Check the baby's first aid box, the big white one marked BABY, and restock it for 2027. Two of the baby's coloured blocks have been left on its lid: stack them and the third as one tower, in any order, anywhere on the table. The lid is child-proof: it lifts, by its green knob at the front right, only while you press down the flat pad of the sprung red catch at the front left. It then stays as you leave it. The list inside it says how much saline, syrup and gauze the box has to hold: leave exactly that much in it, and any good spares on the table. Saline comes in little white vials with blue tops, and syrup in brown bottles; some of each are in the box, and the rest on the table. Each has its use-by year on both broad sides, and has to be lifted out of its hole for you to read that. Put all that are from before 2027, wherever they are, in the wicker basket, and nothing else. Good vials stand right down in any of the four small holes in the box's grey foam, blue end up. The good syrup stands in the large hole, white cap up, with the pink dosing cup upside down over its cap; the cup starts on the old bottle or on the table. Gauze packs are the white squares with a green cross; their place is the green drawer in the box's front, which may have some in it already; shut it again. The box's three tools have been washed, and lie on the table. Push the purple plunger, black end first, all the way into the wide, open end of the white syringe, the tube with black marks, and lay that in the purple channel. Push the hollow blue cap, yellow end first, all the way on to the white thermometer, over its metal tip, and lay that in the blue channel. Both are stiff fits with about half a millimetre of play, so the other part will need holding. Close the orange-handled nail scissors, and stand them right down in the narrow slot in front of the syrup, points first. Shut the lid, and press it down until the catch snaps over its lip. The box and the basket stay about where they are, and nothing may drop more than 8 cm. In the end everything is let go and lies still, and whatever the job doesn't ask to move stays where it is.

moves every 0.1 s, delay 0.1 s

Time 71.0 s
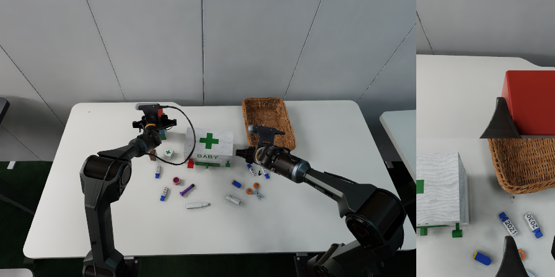C557 R540693362507587549599499488037 L446706414494554584600502506049

R469526509500498499500 L498509498
R477518507 L499507498
R477519505500499499500 L499504499
R475522504500499499500 L499503499
R473526503500498499500 L499502499
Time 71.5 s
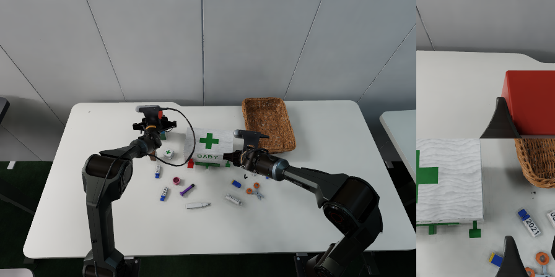C557 R530703363508588547599497490037 L445709414494554584600502506049

R479520503 L499502499
R482516503 L499501498
R484514503501499500500 L499501498
R485513502 L499501498
R487512501500499499500 L499502498
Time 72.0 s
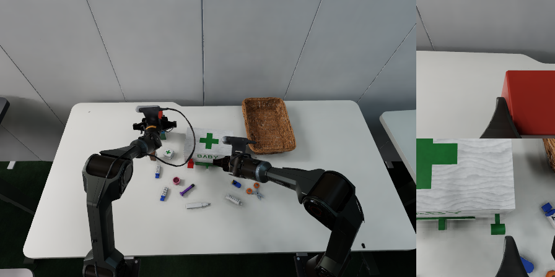C557 R523712363508588546600495492037 L445709414494553584600501507049

R489509502 L499501498
R491507502 L499501498
R493506502 L499501498
R494505502 L500501499
R493505502
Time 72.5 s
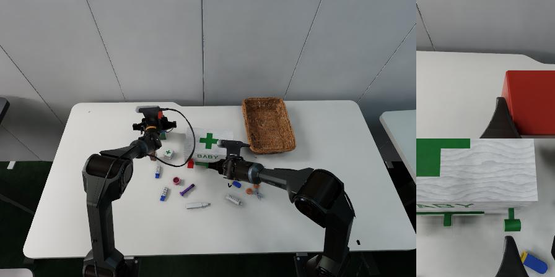C557 R520716362509589545600494492037 L445709414493553585600502507049

R493505502501499500500
R494503502
R496501503
R497499503
R498499503
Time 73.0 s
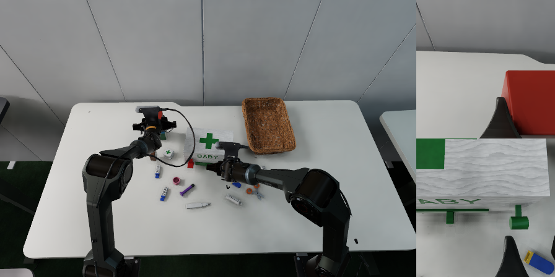C557 R518718362508589545600494493037 L445709414493553585600502507049

R498499503
R498499503
R498499503
R499499502
hold
hold
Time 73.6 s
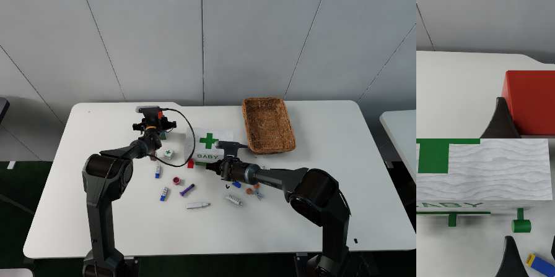C557 R518718363508588546600494493037 L445709414493553584600502507049

hold
L500501500500500499526
L500501500500500499526
L500500500500500499516
hold
L500498501
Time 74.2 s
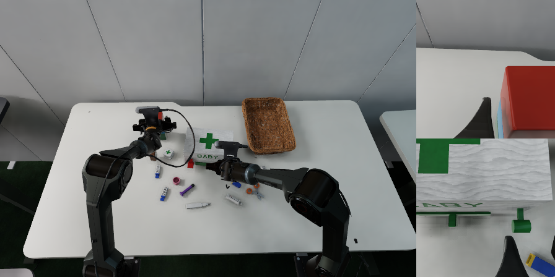C557 R518718363508588546600494493037 L445710414494554584600501506073

L500498501
hold
hold
hold
hold
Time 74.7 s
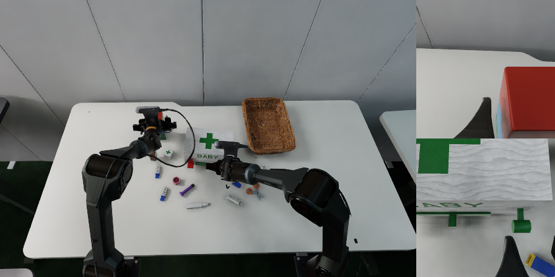C557 R518718363508588546600494493037 L445710414494554584600501506073

hold
L501496496
L502492492
L502484482500500501500
L504477474500501501500
L508476467499503501500
L510478463499505501500
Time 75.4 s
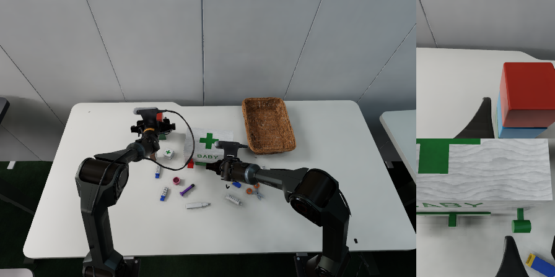C557 R518718363508588546600494493037 L445703406495554584600501506073

L510483465498506501500
L515491464496509502500
L521496462496512503500
L521500469496512503500
L526507472496514503500
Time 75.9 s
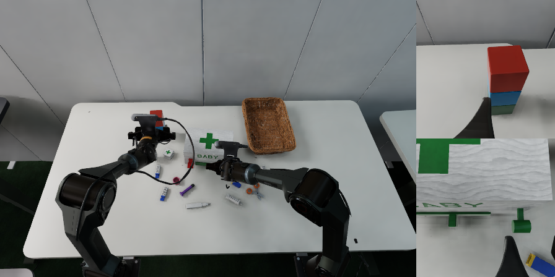C557 R518718363508588546600494493037 L450697392502556583600504495073

L529512472495515502500
L527513475496514501500
L528516475495514501460
L529517474494515501460
L528517474494514501460
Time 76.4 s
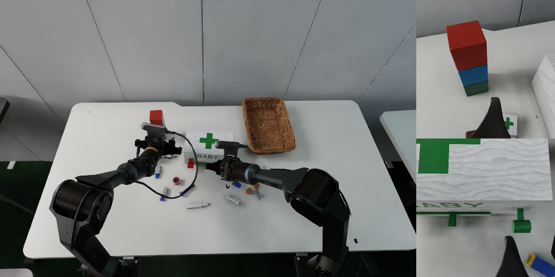C557 R518718363508588546600494493037 L460702383516561578597505476039

L528520472493515502461
L527522470493515502474
L524520473494514502493
L523524476493513502500
L522527481493512502500
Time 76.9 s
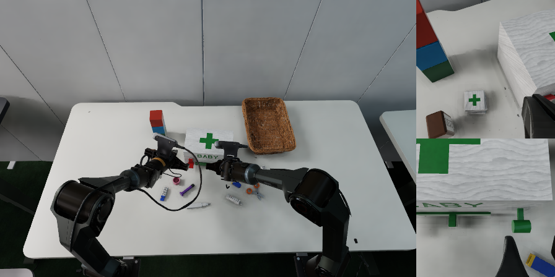C557 R518718363508588546600494493037 L470709373529567568590505458000

L520528485494511501500
L518527489495509501500
L515523494496507500500
L513518497497506500500
L512514499498505500500
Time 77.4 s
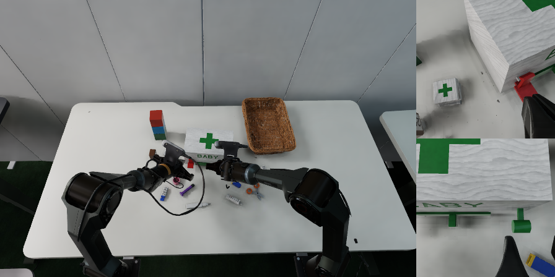C557 R518718363508588546600494493037 L476720368534573559585502447000

L511510501500504499500
L510507502500503499500
L509506502
L509507503500502499500
L509508502500503499500
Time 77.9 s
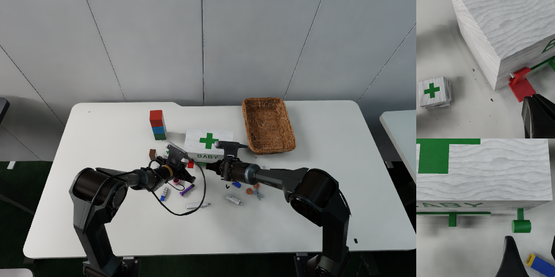C557 R518718363508588546600494493037 L478723368536574557583502444000

L508507502500503499500
L507504502
L505502502
L504501502
L504501502
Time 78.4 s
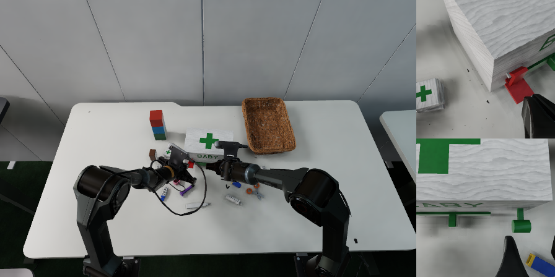C557 R518718363508588546600494493037 L479725368538574555582501442000

L504501502
L503500502
L502500501
hold
hold
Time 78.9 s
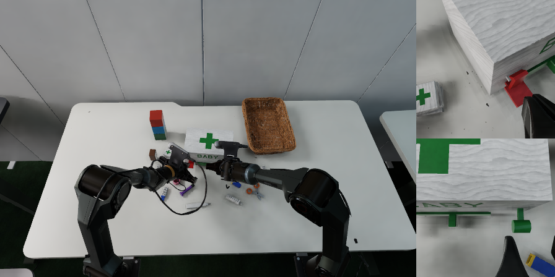C557 R518718363508588546600494493037 L480725369539574556582501442000

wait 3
R500503502 L501503501
R500505505 L502506502
R500511508 L504512504
R499514510 L504516506
R500512509 L502512505
R500510508501500501500 L500511503500500501500
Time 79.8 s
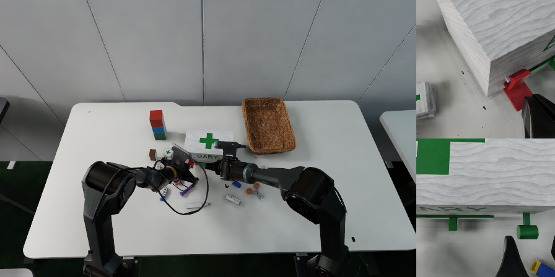C557 R517721365508588546600494494037 L481730370539574555582500442000

R500509507 L499510502
R500509506 L499511501499500502500
R501507504 L498507501
R501505503 L497509498
R501504503 L495513495497499502500
